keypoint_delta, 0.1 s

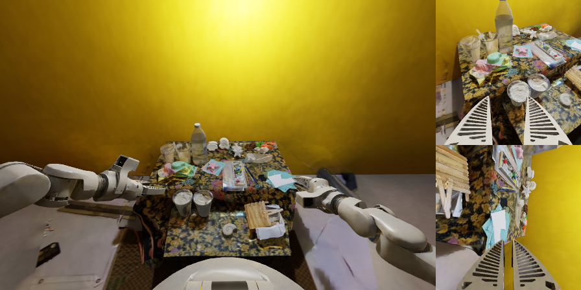R 343 564 565, -13 46 88, -7 -89 45, 16. L -259 522 497, 31 71 63, 90 0 -44, 71. Base. Camera 656, -1 54 84, 100 1 0

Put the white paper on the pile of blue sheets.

R499499489501507497500499502 L500500500504500498496500502 B500500500
